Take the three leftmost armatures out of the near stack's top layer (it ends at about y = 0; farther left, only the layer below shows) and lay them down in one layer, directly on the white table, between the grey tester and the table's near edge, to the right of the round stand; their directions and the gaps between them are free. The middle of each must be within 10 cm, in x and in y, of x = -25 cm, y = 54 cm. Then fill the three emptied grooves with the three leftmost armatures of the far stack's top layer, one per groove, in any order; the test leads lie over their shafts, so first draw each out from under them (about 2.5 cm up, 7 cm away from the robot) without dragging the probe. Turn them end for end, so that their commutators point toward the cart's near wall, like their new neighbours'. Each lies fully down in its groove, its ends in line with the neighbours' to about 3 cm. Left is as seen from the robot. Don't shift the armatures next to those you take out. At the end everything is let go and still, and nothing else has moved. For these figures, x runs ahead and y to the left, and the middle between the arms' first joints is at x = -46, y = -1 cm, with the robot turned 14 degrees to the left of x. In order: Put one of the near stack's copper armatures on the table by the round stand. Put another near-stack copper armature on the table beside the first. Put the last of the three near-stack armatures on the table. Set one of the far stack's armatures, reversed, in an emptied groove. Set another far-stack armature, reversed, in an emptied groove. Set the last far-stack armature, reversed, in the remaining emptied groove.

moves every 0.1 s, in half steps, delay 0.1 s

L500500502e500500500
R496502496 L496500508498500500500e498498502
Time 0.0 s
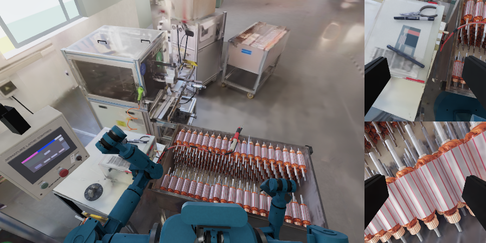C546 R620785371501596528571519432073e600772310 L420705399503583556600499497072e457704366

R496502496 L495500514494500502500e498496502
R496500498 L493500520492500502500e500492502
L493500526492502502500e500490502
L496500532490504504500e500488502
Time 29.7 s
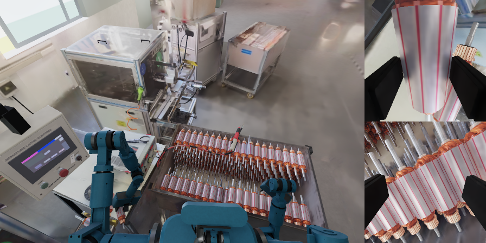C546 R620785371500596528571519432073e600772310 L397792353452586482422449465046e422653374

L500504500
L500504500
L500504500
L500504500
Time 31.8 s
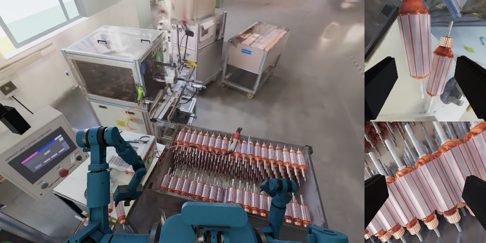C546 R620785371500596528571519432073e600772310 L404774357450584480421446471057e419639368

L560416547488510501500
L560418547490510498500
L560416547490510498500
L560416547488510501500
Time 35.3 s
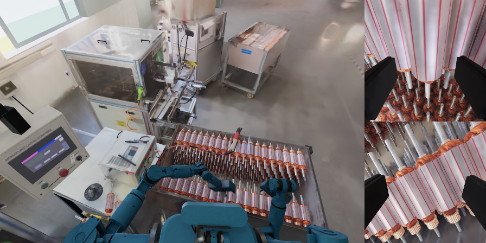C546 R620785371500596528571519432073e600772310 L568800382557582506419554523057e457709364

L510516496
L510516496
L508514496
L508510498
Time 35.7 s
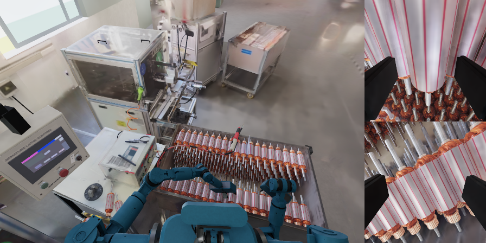C546 R620785371500596528571519432073e600772310 L570802382557582506419554523057e459712362

L506508498
L504506498
L502504498
L502502500500500498460
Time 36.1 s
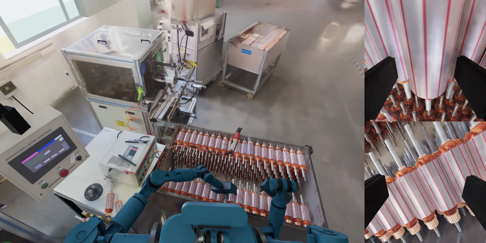C546 R620785371500596528571519432073e600772310 L571804381557582506419554523057e460713361

L500500500500500498460
L500502498500500500460
L502500500500500500460
L500500500500500500460
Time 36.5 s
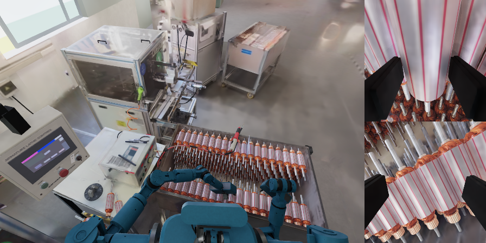C546 R620785371500596528571519432073e600772310 L571805381557582506419554523045e459713362

L488478505
L474456511
L473422515
L475400515
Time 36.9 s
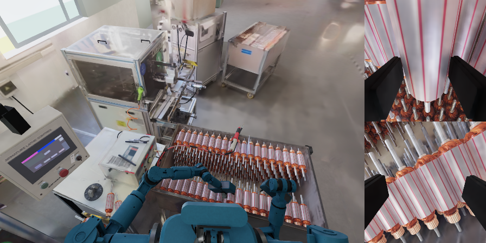C546 R620785371500596528571519432073e600772310 L567797382556583505419554523045e455705365

L475388513502496502490
L472388509502494502490
L462392498504486506490e479374515
L451398486506478510490
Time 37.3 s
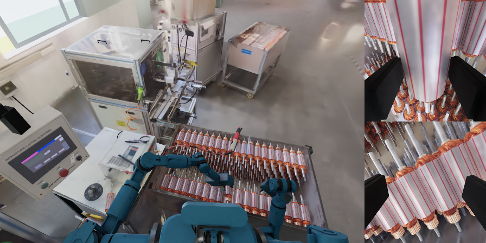C546 R620785371500596528571519432073e600772310 L561777383554584509417552519045e451685370

L445402479509476512490
L439408475509472514490
L447422478509476512490
L457436482508482510490
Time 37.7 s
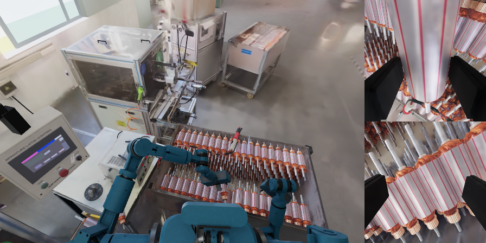C546 R620785371500596528571519432073e600772310 L549759377544587521410544503045e451655366

L478466491506490506490
L498488500e498496498
L502498500e492512508
hold
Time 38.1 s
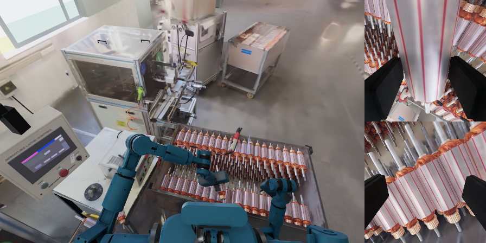C546 R620785371500596528571519432073e600772310 L545753375539588527409541498045e453644361

hold
hold
hold
hold
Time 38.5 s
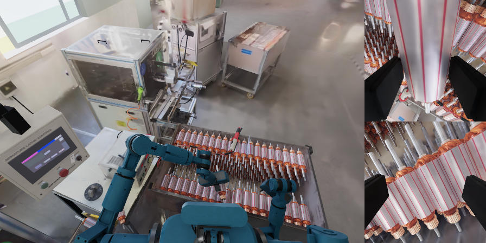C546 R620785371500596528571519432073e600772310 L545753375539588527409541498045e452644361

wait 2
L474512505498498504490e492498504
L407538514495490520490e478486503
L317564523490478539490e466468500
L241570518484466551490e454454496
L193554496479456557490e442446493
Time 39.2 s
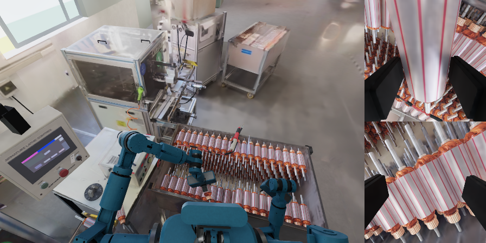C546 R620785371500596528571519432073e600772310 L509764378512596524403516481045e445639361

L182530461475448555490e438444491
L204502426472444549490e437446487
L257480403470446541490e441454487
L327474406475456529490e453466488
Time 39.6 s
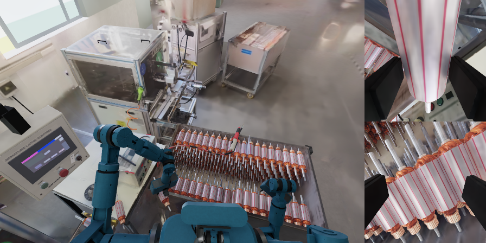C546 R620785371500596528571519432073e600772310 L454767366474596503416479450045e435630360

L403480436485474515490e472478491
L465490476494490506490e488490497
L494498496
hold
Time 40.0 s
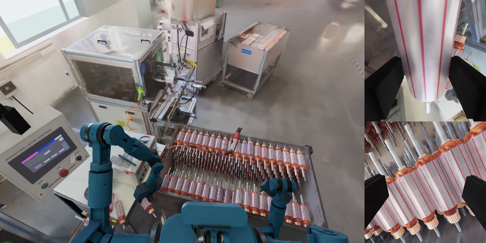C546 R620785371500596528571519432073e600772310 L436764356465593489428466439045e430626358

hold
hold
L488512507e498508506
L459546526498504502490e507530522
L420582544498508508490e520558537
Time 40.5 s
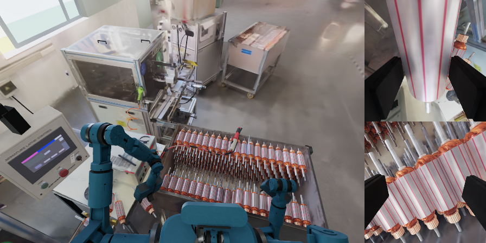C546 R620785371500596528571519432073e600772310 L434768359465593490427466440045e431630361

L386598549499512512490e526576545
L368594542497516514490e524582543
L377574532497516514490e520574535
L417544516496510510490e513550521
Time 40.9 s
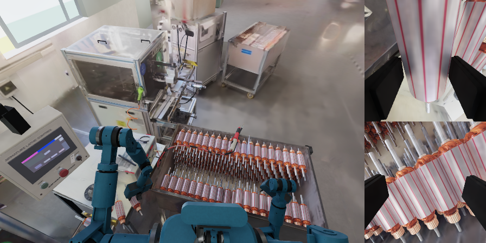C546 R620785371500596528571519432073e600772310 L409787369456589493425459449045e434642368

L466518504498504506490e506522510
L494504500
hold
hold
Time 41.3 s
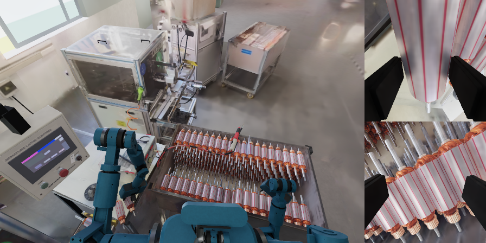C546 R620785371500596528571519432073e600772310 L405789369453588493425456451045e435647370

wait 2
L498502498
L498504498
L500504500
hold
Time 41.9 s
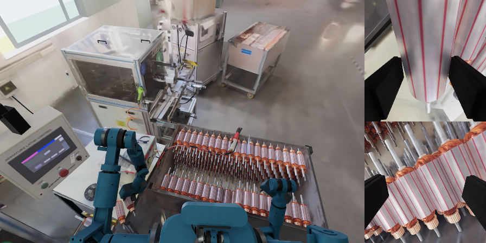C546 R620785371500596528571519432073e600772310 L405790369453588493425456451045e435647370

L500504500e486504505
L500506500e486506505
L500506498
L498504498
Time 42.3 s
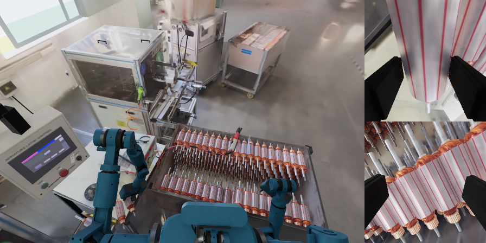C546 R620785371500596528571519432073e600772310 L405790369453588493425456451045e434648371

L498504500
L500504500
L500506498
L500504498
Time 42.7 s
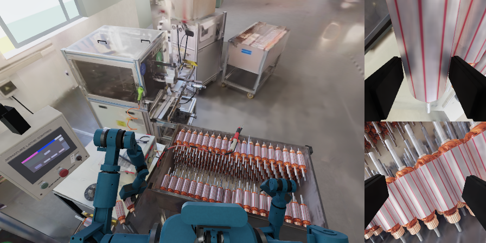C546 R620785371500596528571519432073e600772310 L405791369453588493425456451045e434649371

L500504500
L500504500e488504505
L500504500e486504505
L500504500
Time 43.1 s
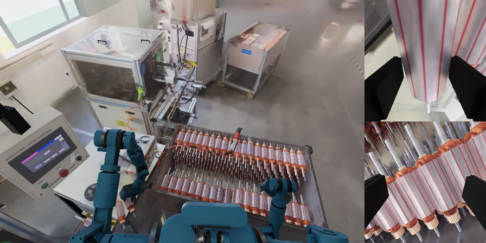C546 R620785371500596528571519432073e600772310 L405792369453588493425456451045e434650372

L500504500
L500500500
L500500500
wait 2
L500500500500500500514
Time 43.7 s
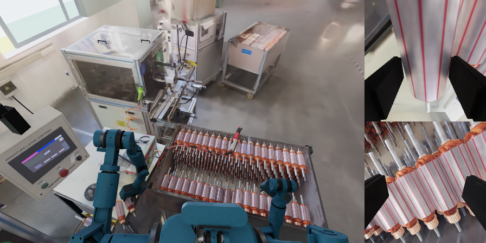C546 R620785371500596528571519432073e600772310 L405792369453588493424456452045e433650372

L500500500500500500512
L500500500500500500509
hold
hold
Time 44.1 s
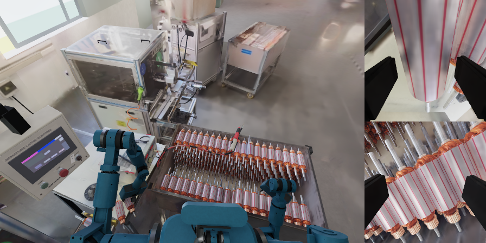C546 R620785371500596528571519432073e600772310 L405792369453588493425456451057e432648371

hold
L506474502
L512448501
L527424515504492498493
L537412526508482496493
L544414540512474491500
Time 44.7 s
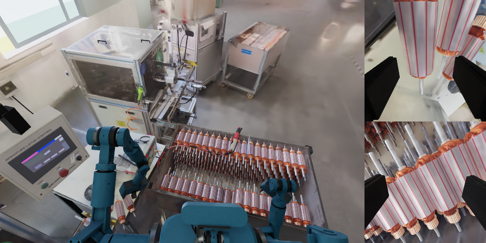C546 R620785371500596528571519432073e600772310 L408780370453588492427456447053e429640368

L548418546516470489500
L550420548516468489500
L550418548516466489500e466452468
L550420548516466489500
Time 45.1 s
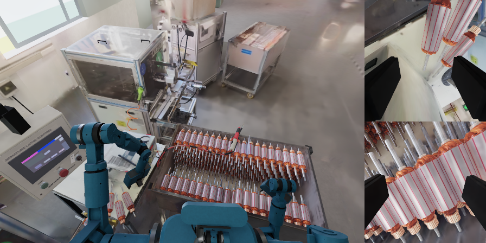C546 R620785371500596528571519432073e600772310 L418763379462592491439467428051e422626360

L550420548516468489500
L550420548516468489500
L550420548514466489500
L542430542512472491500
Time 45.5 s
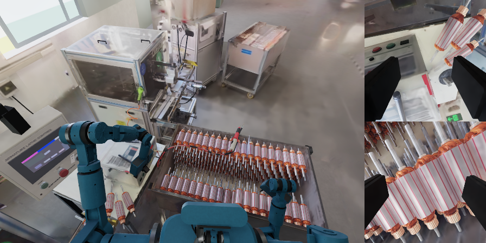C546 R620785371500596528571519432073e600772310 L430744390472596493460482410051e419618353

L536440534512476493500
L519468517506486498500
L506490506
hold
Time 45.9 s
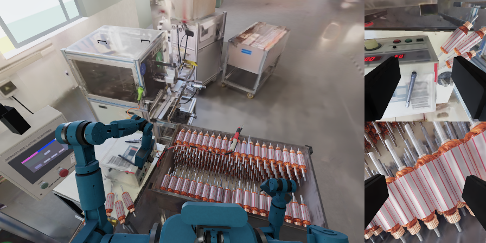C546 R620785371500596528571519432073e600772310 L434736394475597495470488405051e420614350

hold
hold
R494498500e498500500
R480490503502506496500e492498498
R458478504506510494500e482496499
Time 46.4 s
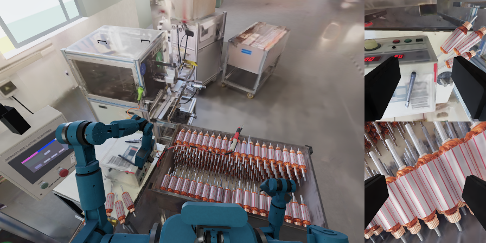C546 R619785371501596528570519432073e599772310 L434736394475597495470487405051e420614350

R438466505508512494500e474494497
R420456504512516493500e466492500
R408450500516518493500e460492496
R398446495520518495500e458490494
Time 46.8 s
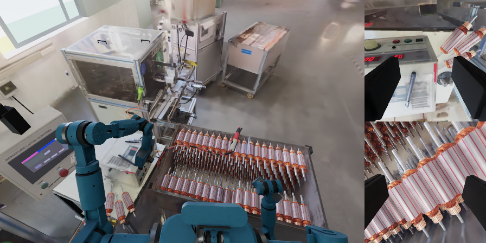C546 R605777372510593534563521425073e593770310 L434736394475597495470487405051e420614350

R395444489524516499500e456490492
R397444485524514505500e456488492
R405448480522514507500e458488494
R421456480520510507500e466490494
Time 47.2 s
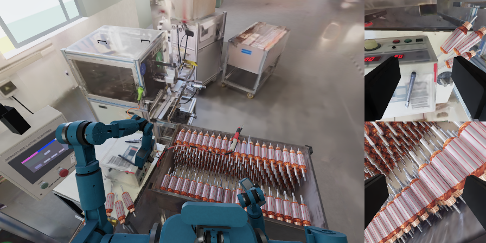C546 R582764369515586550550537422073e584768308 L434736394475597495470487405051e420614350

R439466483516506507500e474492491
R463480488510504506500e484496495
R486494495e494498498
hold
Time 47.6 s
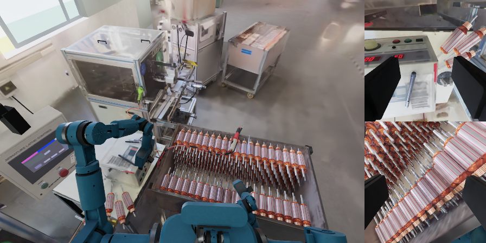C546 R573759366513582556546545423073e580767307 L434736394475597495470487405051e420614350

hold
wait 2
R498500502e500498504
R494498508500500502500e502496510
R489498515500502504500e505494518
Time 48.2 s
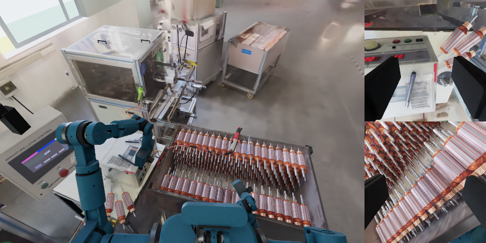C546 R573759366513582556546545423073e580767308 L434736394475597495470487405051e420614350

R483498521498502506500e509492526
R479498525498502508500e511490531
R477498531498504510500e516488537
R474498533498506510500e518486543
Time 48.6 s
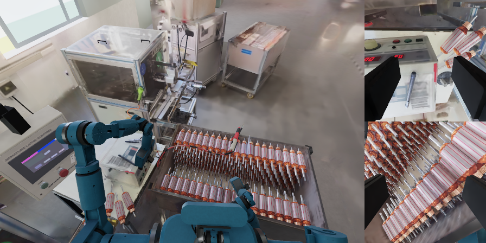C546 R568759371508584554541547422073e582764314 L434736394475597495470487405051e420614350

R472498533497506512500e520482547
R474498533495508512500e522478551
R474496535493510512500e523472557
R476496533491512512500e525468559
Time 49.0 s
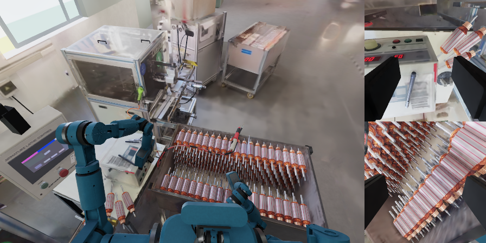C546 R562759377504586551532547418073e586761323 L434736394475597495470487405051e420614350

R479496529489514515500e527466559
R481494527487516515500e527462559
R483492523485518513500e527458559
R487490519482520511500e527454557
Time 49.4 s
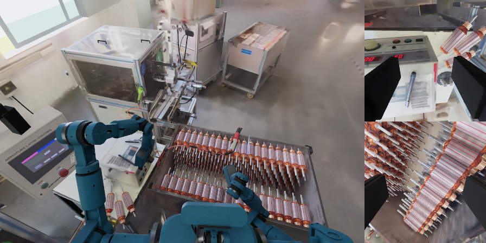C546 R557758382499591542517542411073e591754335 L434736394475597495470487405051e420614350

R493488514482522511500e527452555
R494484510482524511500e526452551
R496480506480524511500e526450549
R500478502480524509500e526450545
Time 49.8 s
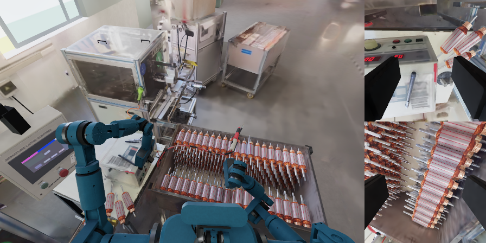C546 R554756384496596527496527404073e597742347 L434736394475597495470487405051e420614350

R502476500480524507500e524450541
R504474496482524507500e522452537
R506472494482522505500e522454533
R504472492484520503500e517456529
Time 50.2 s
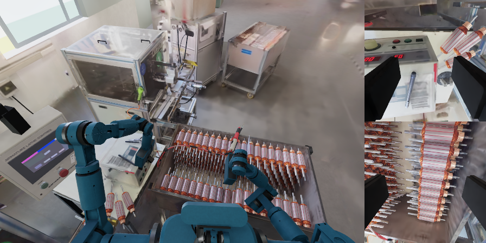C546 R555751383495599513478512403073e602733354 L434736394475597495470487405051e420614350

R504472494486520503500e515460523
R506476494488516503500e515468519
R504480494490512502500e513474513
R502484494492510502500e508482510
